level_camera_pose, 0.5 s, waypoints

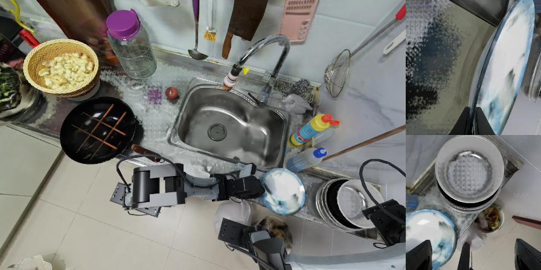R 437 500 -35, 42 89 17, 41 -2 -91, 68. L 237 789 70, 80 60 2, 60 -80 3, 5. Camera 819, 0 93 36, 100 0 0
R609625241542589517541498409068 L559697267580560502560420503005

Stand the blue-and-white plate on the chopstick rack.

R609625241542589517541498409069 L559690268584554503554416503000
